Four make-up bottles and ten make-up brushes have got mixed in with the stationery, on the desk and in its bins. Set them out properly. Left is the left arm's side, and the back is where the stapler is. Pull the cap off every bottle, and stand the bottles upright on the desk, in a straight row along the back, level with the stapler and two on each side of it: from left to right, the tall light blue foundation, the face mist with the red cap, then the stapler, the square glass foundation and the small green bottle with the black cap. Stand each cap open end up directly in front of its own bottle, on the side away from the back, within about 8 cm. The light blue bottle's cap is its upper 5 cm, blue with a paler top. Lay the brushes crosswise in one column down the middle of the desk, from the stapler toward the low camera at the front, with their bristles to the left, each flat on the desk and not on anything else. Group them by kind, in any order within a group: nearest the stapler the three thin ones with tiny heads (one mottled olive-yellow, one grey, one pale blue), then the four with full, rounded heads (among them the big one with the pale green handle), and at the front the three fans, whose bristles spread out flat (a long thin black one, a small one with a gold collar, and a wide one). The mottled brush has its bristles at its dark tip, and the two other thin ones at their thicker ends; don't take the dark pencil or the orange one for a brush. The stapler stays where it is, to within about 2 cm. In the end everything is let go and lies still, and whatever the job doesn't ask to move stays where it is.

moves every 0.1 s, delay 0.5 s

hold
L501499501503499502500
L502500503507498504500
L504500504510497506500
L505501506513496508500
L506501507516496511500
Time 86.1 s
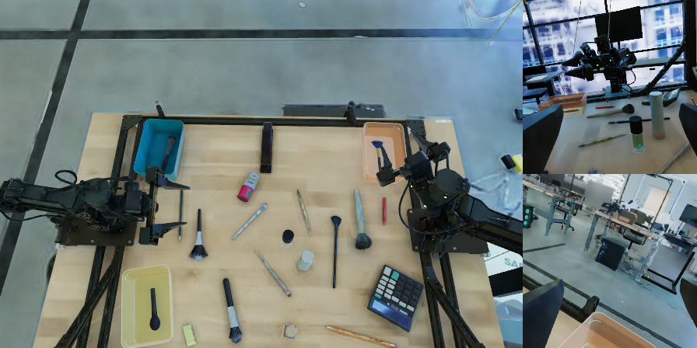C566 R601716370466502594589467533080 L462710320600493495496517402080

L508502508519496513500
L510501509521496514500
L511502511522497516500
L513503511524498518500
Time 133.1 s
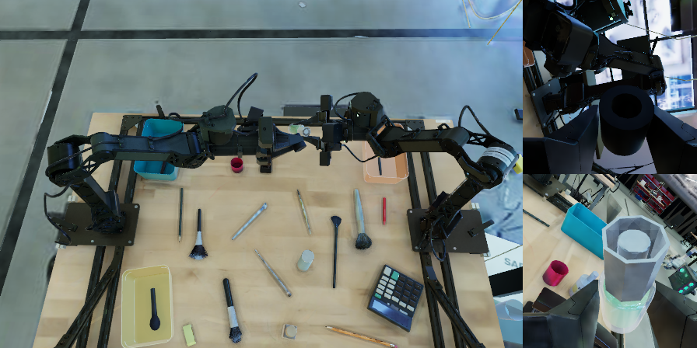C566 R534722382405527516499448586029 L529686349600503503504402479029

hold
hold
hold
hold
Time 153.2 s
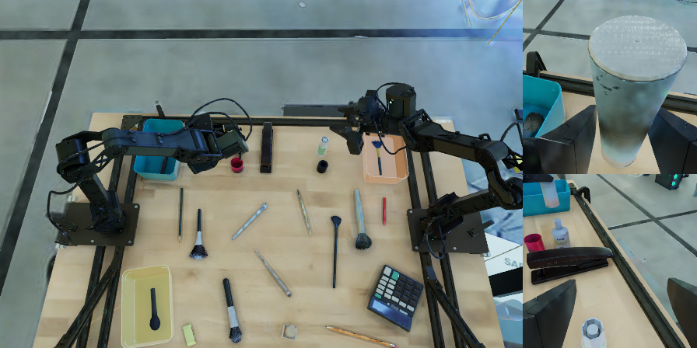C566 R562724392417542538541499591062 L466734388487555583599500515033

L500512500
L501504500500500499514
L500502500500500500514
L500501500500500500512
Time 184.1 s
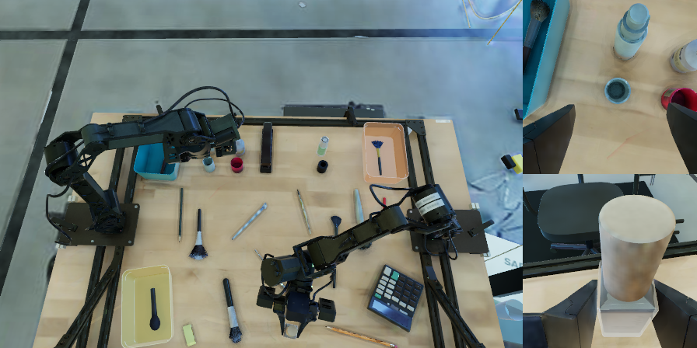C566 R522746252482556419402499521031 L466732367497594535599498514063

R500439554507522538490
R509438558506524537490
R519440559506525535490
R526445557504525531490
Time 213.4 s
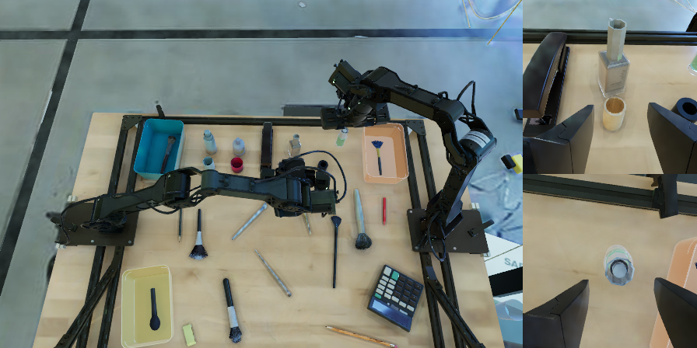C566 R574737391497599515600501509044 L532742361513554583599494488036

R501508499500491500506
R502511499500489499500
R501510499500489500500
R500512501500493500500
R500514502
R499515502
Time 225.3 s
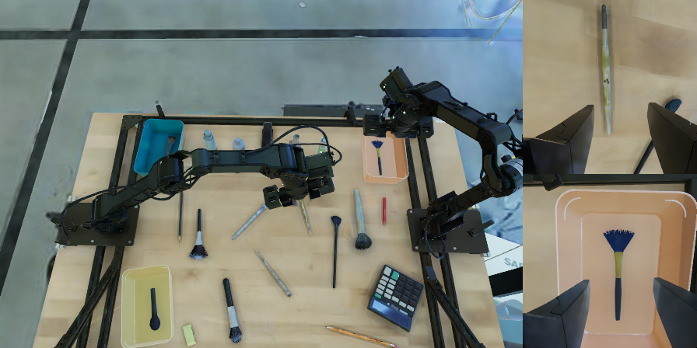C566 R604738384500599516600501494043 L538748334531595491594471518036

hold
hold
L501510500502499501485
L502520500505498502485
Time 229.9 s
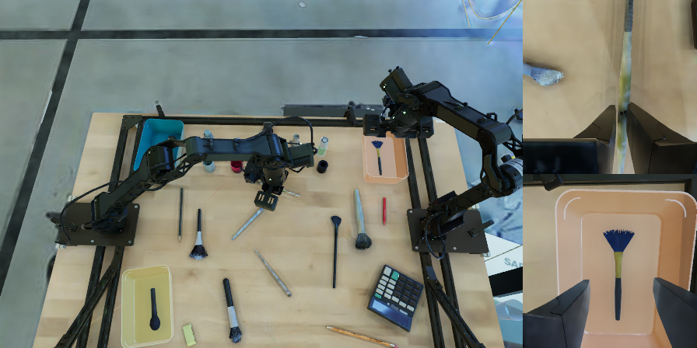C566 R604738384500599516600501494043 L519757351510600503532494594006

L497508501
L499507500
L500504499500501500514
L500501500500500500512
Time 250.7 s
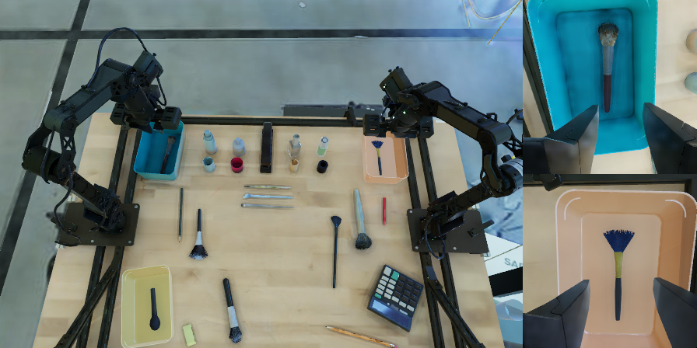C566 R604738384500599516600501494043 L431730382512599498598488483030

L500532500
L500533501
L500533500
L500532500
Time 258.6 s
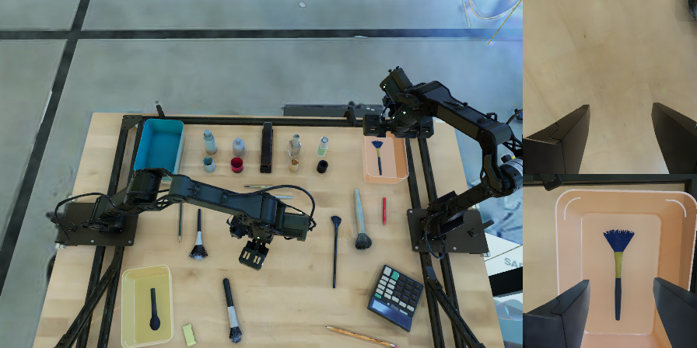C566 R604738384500599516600501494043 L508753304501600501549498587042

L489497487500509500500
L498499498
hold
hold
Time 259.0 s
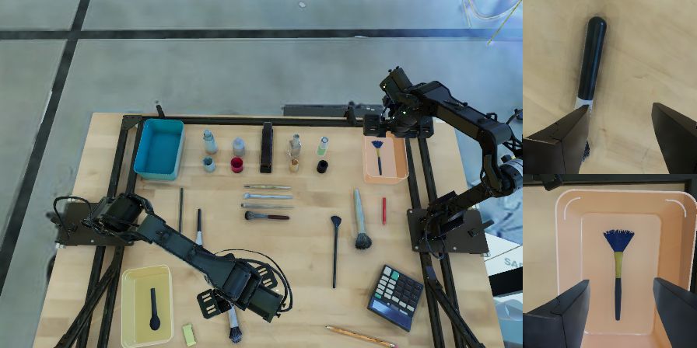C566 R604738384500599516600501494043 L491748269502600500594498534042

hold
hold
hold
hold
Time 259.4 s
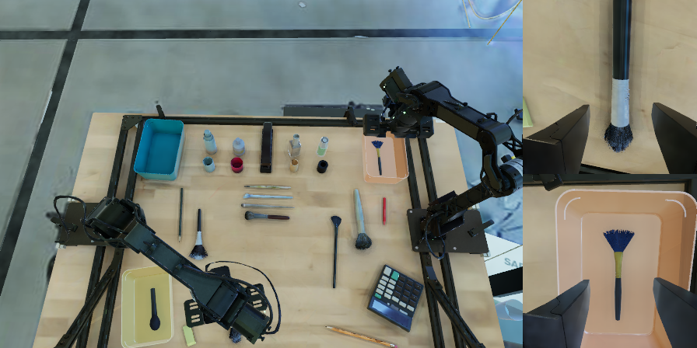C566 R604738384500599516600501494043 L486747263501600500598499521042

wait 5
L501515500
L501529500
L500536500
L500532501
L500523501
L500514500
L501509500
L501505500500500500460
L500503501500500500460
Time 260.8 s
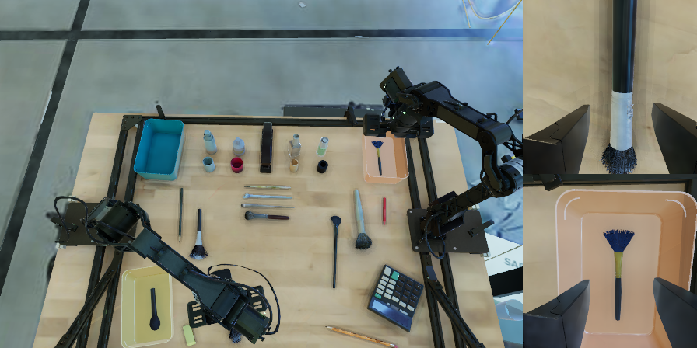C566 R604738384500599516600501494043 L486757263501600500598499521042

L499500500500500500471
L500500500500500500484
L500500500500500500484
L500500500500500500484
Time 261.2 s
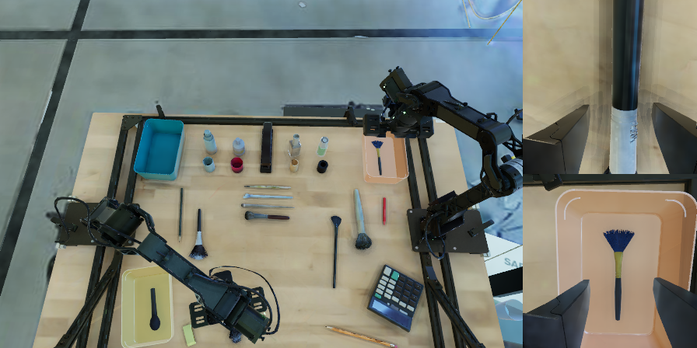C566 R604738384500599516600501494043 L487763263501600500598499521036

L500485501
L499470501
L500476500
L500492500
L500501499
hold
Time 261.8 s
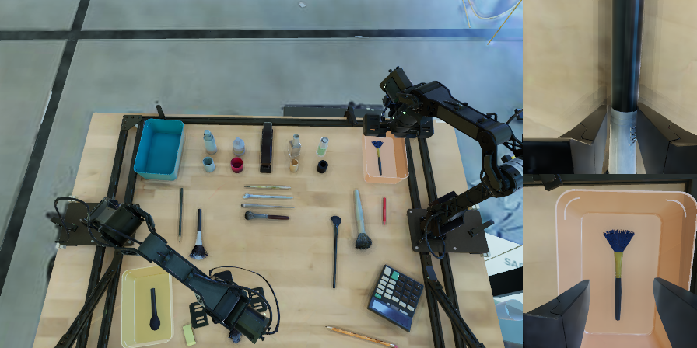C566 R604738384500599516600501494043 L487763263502600500598498521018

hold
hold
L500500500500522500490
L500500501501543500490
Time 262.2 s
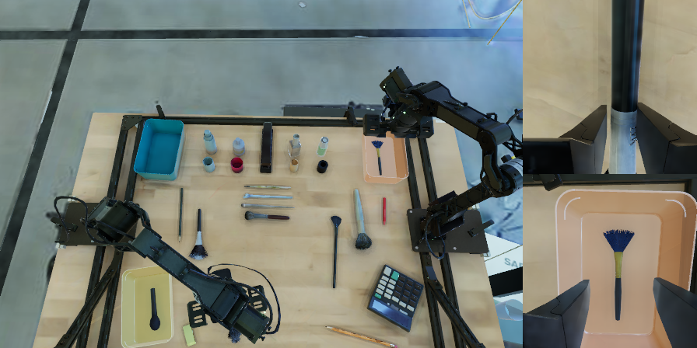C566 R604738384500599516600501494043 L487756263501600500598499521018

L500500501501554499490
L500499500501554499490
L500500500501554500490
L501499500501554499490
L500500500501554499490
L500500500501554500490
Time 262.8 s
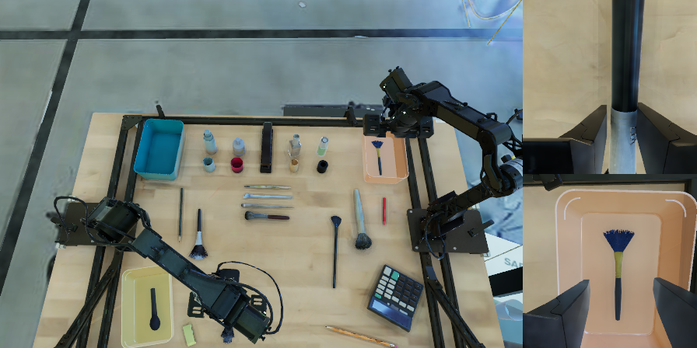C566 R604738384500599516600501494043 L486756263501600500599499484018

L509500510501535500490
L518500520500516500490
L521500528500505500490
L520501527500506499490
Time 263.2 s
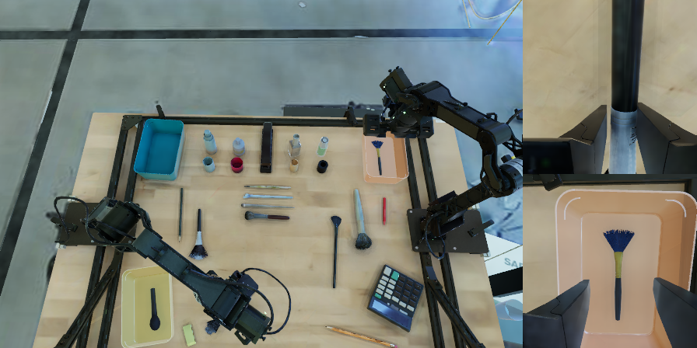C566 R604738384500599516600501494043 L485756264501600499561499421018

L518501527500507500490
L518501528500507500490
L517500528500507500490
L515500528500507500490
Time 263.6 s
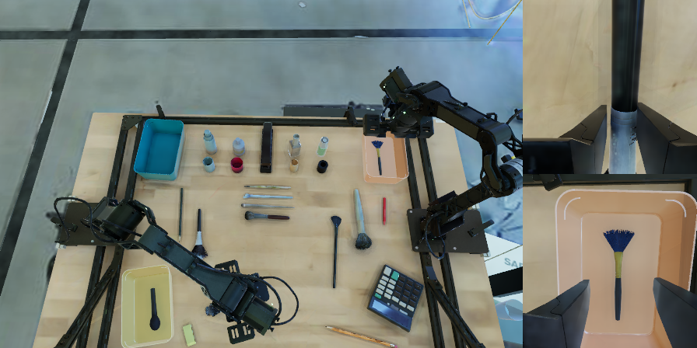C566 R604738384500599516600501494043 L490756269500600499524499403018

L515500529500506500490
L514501530500506500490
L514501530501506499490
L512501530501507500490
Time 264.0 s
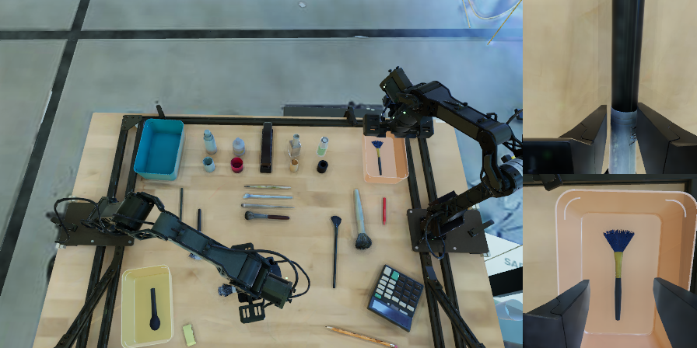C566 R604738384500599516600501494043 L497756280500600499515499401018

L512501531500507500490
L510501531500507500490
L508510525500505500490
L506517517500503499490
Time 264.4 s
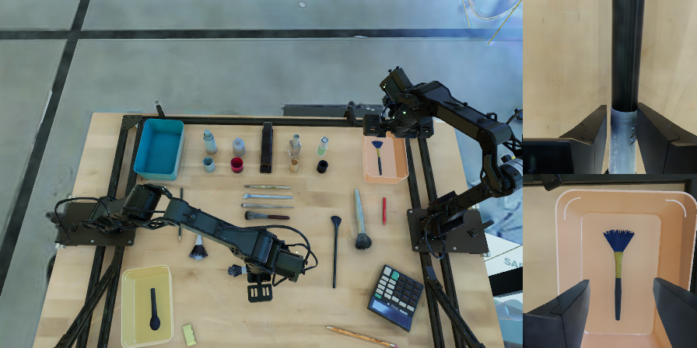C566 R604738384500599516600501494043 L503756292499600498507498400018

L502514508
L501509502
L501506500
L500504500500501500514
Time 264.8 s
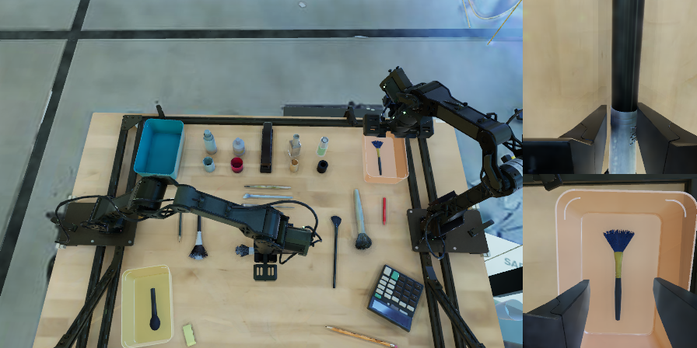C566 R604738384500599516600501494043 L508757304499600498498498400018

L500502500500501500512
L500501500500500501510
hold
hold
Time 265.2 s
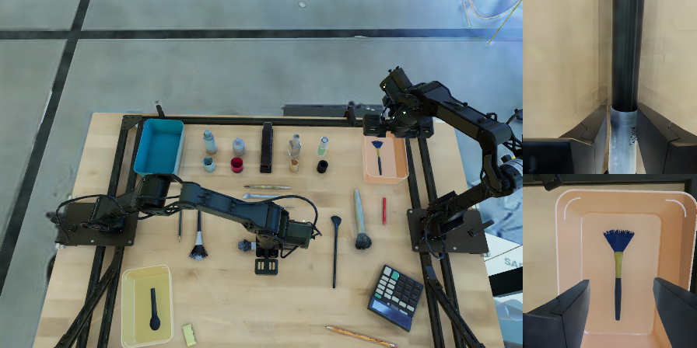C566 R604738384500599516600501494043 L509762307500600498496498400018

hold
L500493501
L500487501
L499481500500501499510
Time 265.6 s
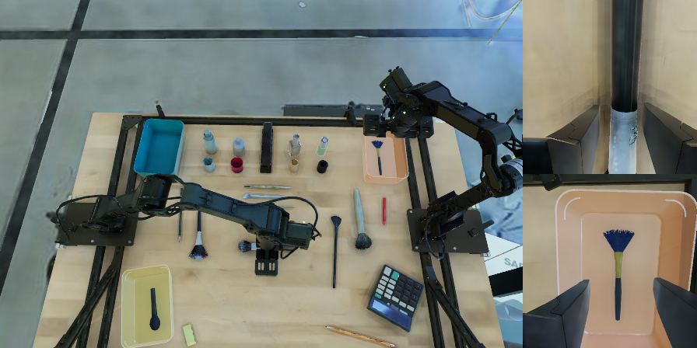C566 R604738384500599516600501494043 L509763307499600498495498400028

L500479500500501499510
L500487500500477500506
L500495500499453500500
L499500500499441500500
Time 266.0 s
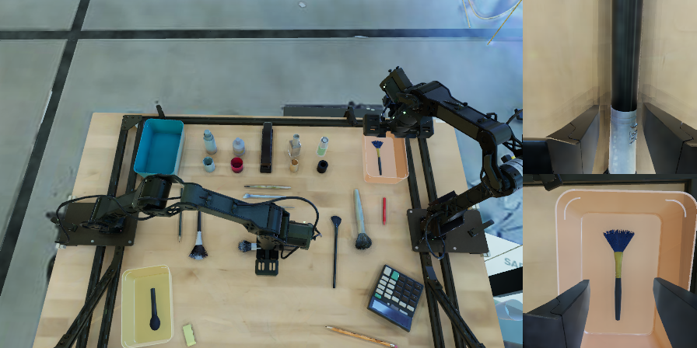C566 R604738384500599516600501494043 L509762307499600498495498400028

L500500500499441500500
L500499499499466500500
L500499500499489500500
hold
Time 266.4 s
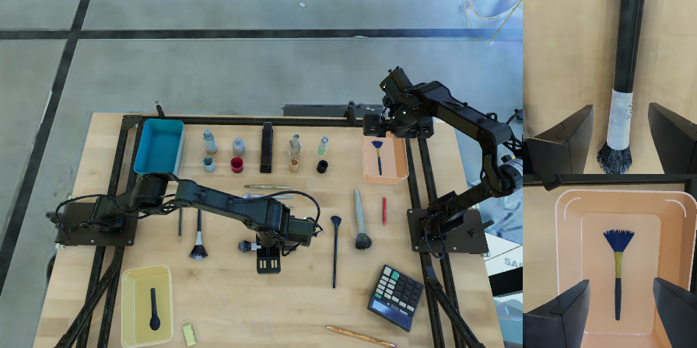C566 R604738384500599516600501494043 L509756307500600498514498401037

hold
hold
hold
L497499500501498500500
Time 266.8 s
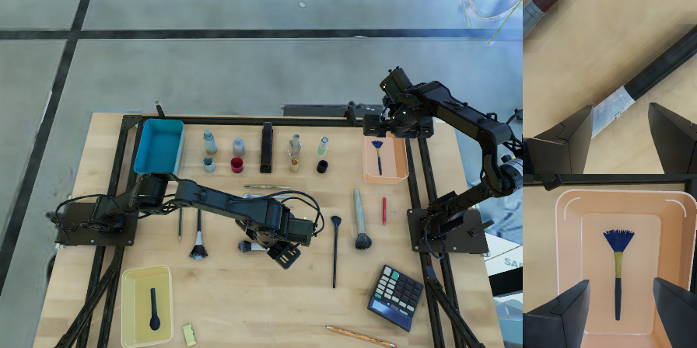C566 R604738384500599516600501494043 L509756306501600499570499429037

L491496502501495500500
L484492503502490500500
L476489505502485500500
L467488506503481500500
L460488508504479500500
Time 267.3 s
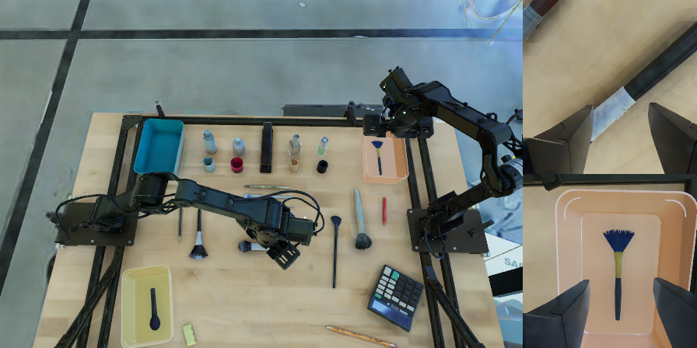C566 R604738384500599516600501494043 L509756306501600499569499428037

L456489509504477500500
L453491510504476499500
L450494511504475498500
L450497511504476498500
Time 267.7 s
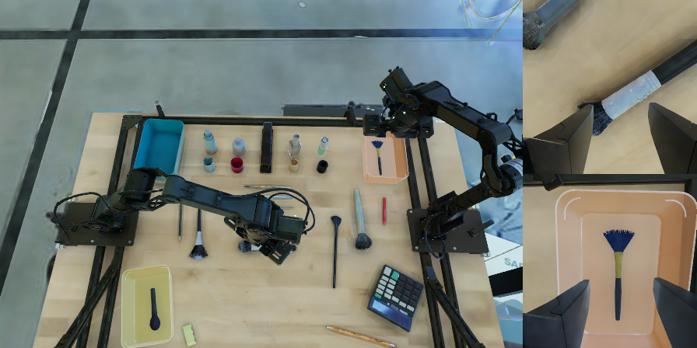C566 R604738384500599516600501494043 L502752308500600501580500440037

L453500511504478498500
L457503510504480498500
L464504509504483498500
L473504507503487499500
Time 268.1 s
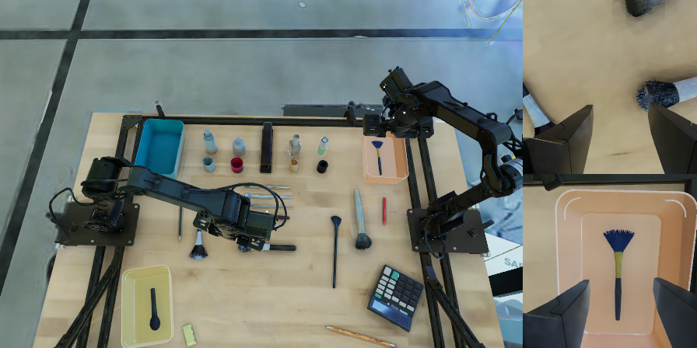C566 R604738384500599516600501494043 L484747312500600507595502468037

L484502504501493499500
L494501502
hold
hold
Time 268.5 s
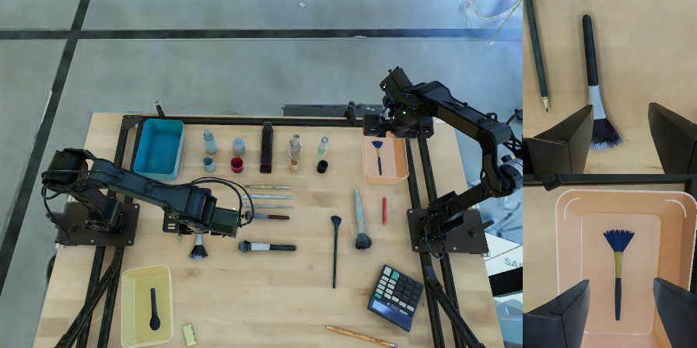C566 R604738384500599516600501494043 L466747316500599513600500498037

hold
hold
hold
hold
